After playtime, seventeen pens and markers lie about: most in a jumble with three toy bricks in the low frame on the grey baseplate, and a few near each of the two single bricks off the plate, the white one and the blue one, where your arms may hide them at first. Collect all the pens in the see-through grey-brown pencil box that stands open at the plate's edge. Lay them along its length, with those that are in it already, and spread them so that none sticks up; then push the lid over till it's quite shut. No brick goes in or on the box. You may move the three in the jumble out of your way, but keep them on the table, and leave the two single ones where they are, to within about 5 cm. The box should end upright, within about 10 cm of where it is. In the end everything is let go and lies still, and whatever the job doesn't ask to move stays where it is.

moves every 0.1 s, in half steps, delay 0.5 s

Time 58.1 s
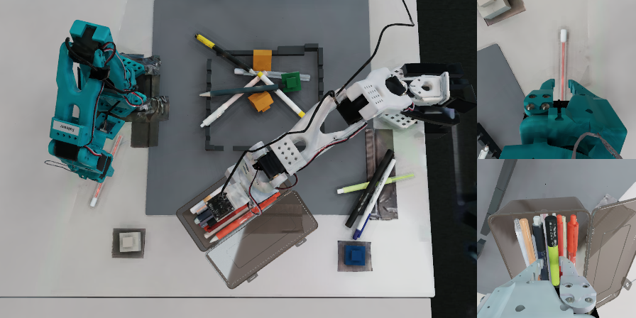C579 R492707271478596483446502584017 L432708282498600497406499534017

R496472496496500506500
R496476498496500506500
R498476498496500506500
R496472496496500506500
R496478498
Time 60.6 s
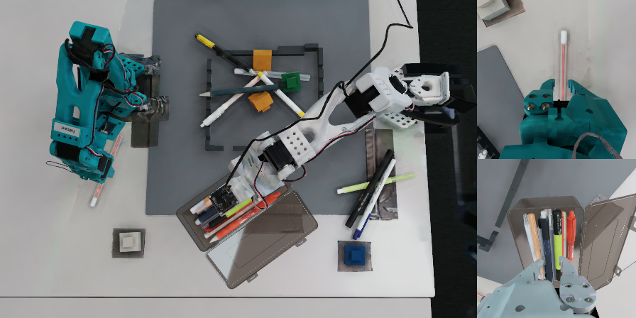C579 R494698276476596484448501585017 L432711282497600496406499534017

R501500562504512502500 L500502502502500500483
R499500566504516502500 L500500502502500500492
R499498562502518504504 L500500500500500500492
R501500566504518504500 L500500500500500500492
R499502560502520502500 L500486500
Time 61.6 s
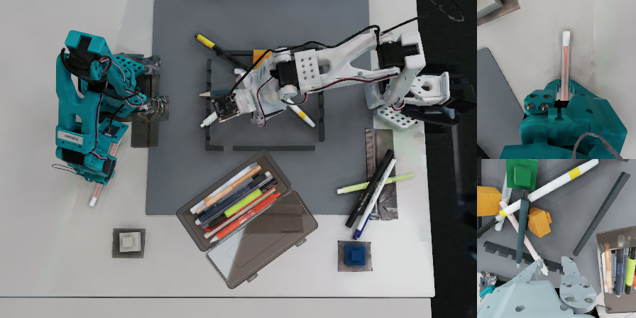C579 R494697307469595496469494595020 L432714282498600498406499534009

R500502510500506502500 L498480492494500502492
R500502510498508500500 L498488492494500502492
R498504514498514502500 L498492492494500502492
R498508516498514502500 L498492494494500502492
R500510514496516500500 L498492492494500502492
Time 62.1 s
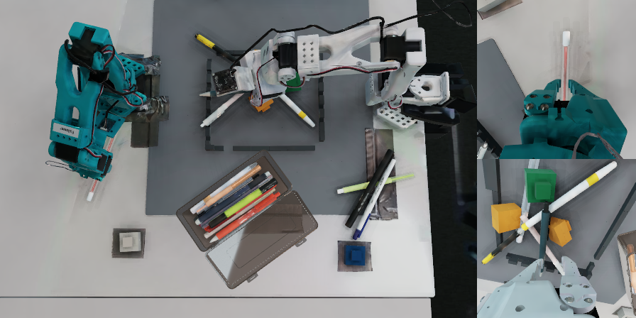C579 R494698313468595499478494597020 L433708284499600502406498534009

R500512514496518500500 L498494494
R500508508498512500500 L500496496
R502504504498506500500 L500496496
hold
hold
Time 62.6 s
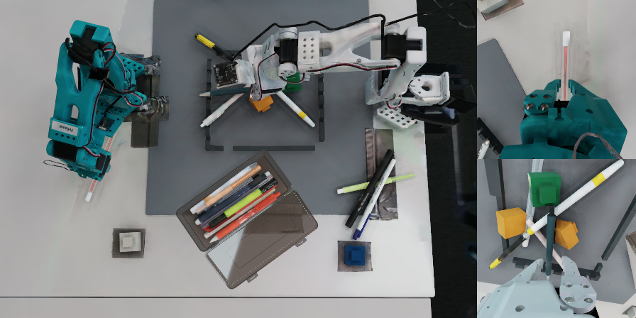C579 R494699316467594501486494599020 L432706283498600500406498534009

hold
hold
hold
hold
hold
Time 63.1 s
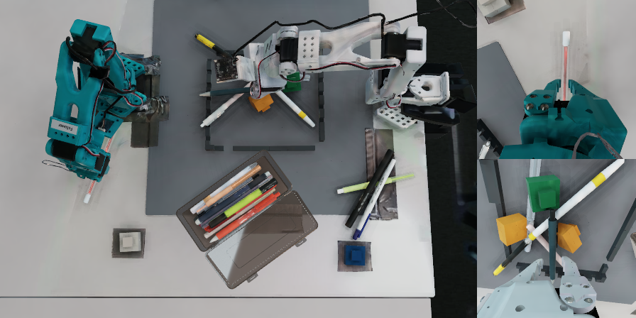C579 R494701317468595501489495599020 L432706283498600499406499534009

R492514502 L518478496498508500492
R486530502 L538454491496518500492
R490526500 L532464489494512500492
R494522500 L540480489496510500492
R492524500 L558482487500518498492
R494518500 L546488491500510498492
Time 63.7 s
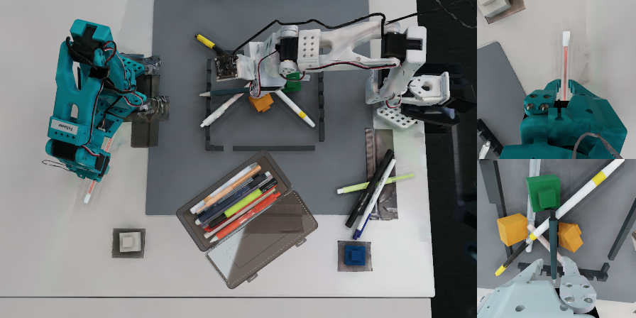C579 R493700317465594501491495599020 L433704283498600499407498538009

R498508500500500498479 L548496491500508498492
R498502500500500498479 L562500487502518498492
R498502500500500500490 L550502489502512498492
R500502500500500500491 L550506491502512498492
R498500500500500500491 L562506487502520498492
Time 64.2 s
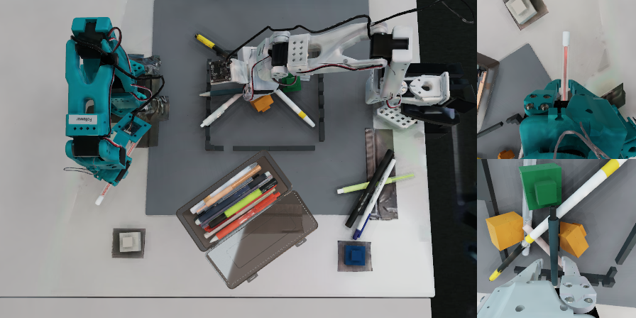C579 R491706318466594501491496599020 L444697280498600494413501550009

R500500500500500500491 L566506487502516498492
R500492500 L566506489502516498492
R500482500 L568506487502518498492
R500476500 L570508487502518498492
R500484500 L546508493504512500492
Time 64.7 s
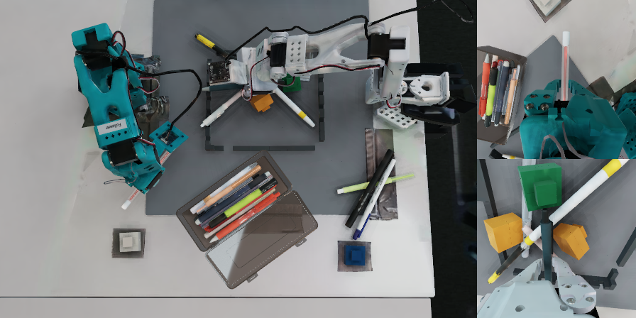C579 R491707318467594501491496600009 L457696276500600493422504563009

R496472500 L544518493502510500492
R498464500 L556526487500516498492
R496458500 L566532487500516498492
R498474500 L538522495502508500492
R498488498 L512540502
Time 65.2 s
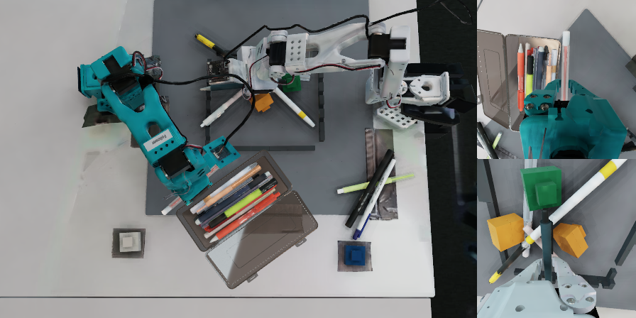C579 R491705318468595501491496600009 L475696272502600492434507575009

R500494500 L502552502504502502492
R500494500 L498550506506502506492
R498494498 L498528504506500504514
R500494498 L498514506504500504506
L498510506
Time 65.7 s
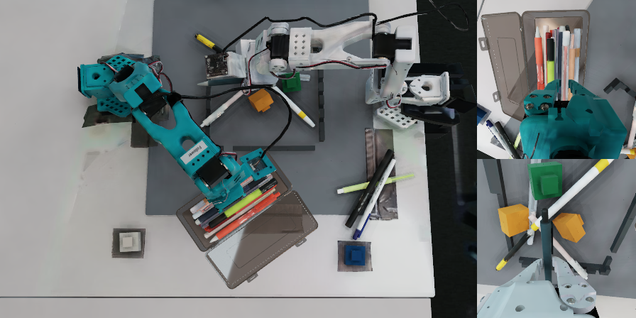C579 R491699318468595501491496600009 L487700269505599489443512581009

L498508504
L498510504
L500508504
L500506504
L498506502
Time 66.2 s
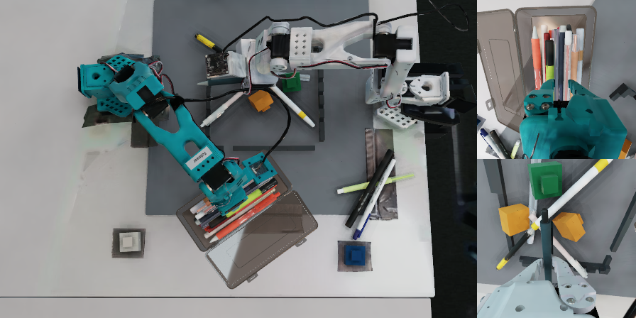C579 R491699318467595501491496600009 L487706269503600491443509582015

L498504502
L500488502498500498500
L500476500
L500478500496500496500
L502476496494500494500
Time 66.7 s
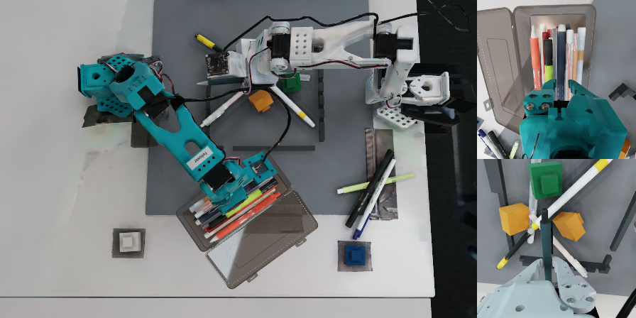C579 R491698318467595501491496600009 L487706269503600492443509582015

L502476498496500496500
L502478498
L504474496494500496500
L504474494494500494500
L502476496494500494500
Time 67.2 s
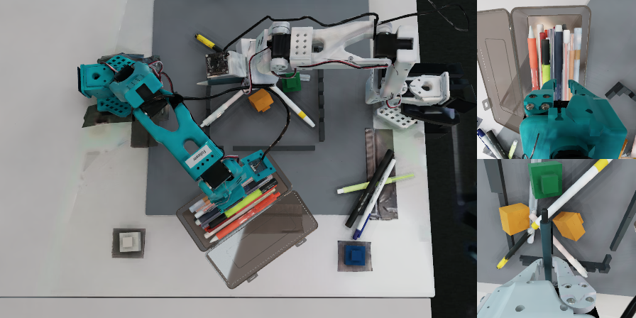C579 R491698318467595501491496600009 L486704270503600492443509582015

L502480496494500496500
L502486498
L502490498
L502492498
L500492498
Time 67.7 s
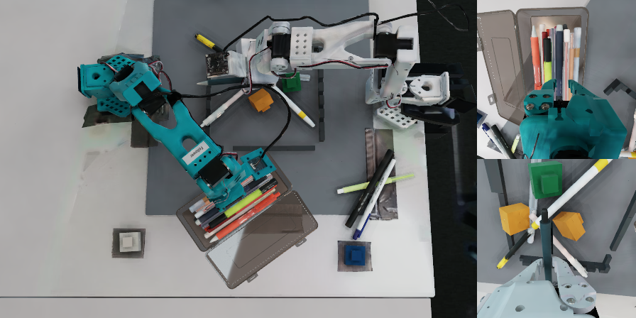C579 R491698318467594501491496600009 L486701270504599490443510582015

L500492496
L500492496
L500494498
hold
hold
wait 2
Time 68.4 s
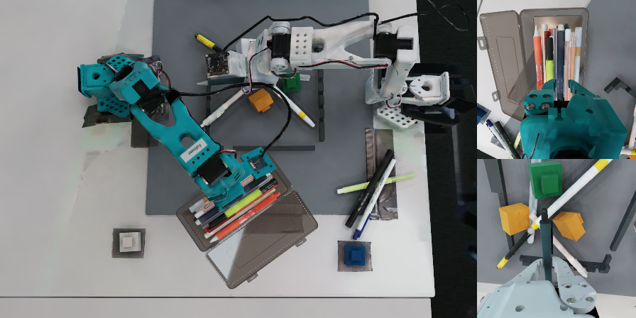C579 R491698318467594501491496600009 L486700270505599490443511582015

L486478502500506500500
L470454506500510500500
L452452507498512498500
L442462511498512498500
L442472515500510502500
L438484513498512500500
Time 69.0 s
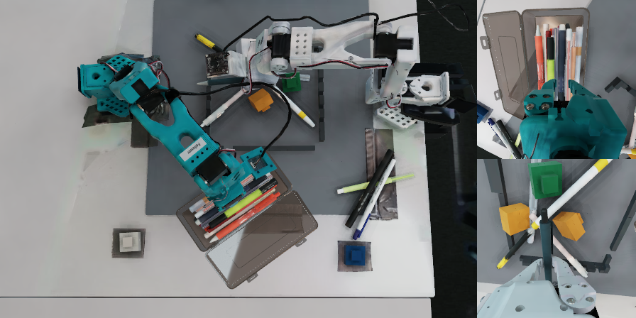C579 R491698318467594501491496600009 L486698271505599490444511582015

L430494515498514500500
L450498509498510500500
L456498509498512500500
L448502513498516500500
R496490472500490500491 L450502511498518500504
